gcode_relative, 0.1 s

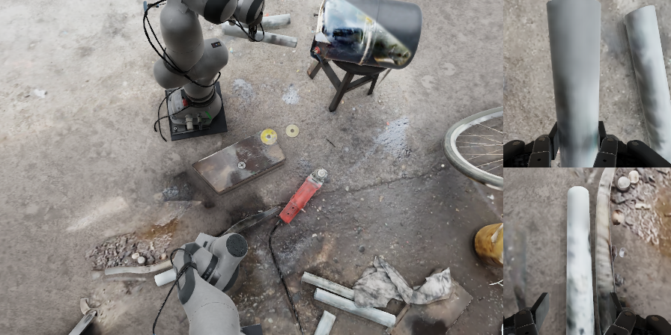R -94 -130 106, -42 -7 -91, -16 99 0, 71. L 255 757 116, 0 -1 -100, 29 96 -1, 43. Camera 88 -129 1465, 4 23 -97, 98 -18 0

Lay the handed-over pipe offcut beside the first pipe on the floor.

T1 G91 G1 X-0.8 Y-0.6 Z-0.6 A0.2 B0.0 C0.3 S71.3
T2 G91 G1 X0.2 Y12.7 Z-6.8 A0.1 B0.0 C3.6 S2.8
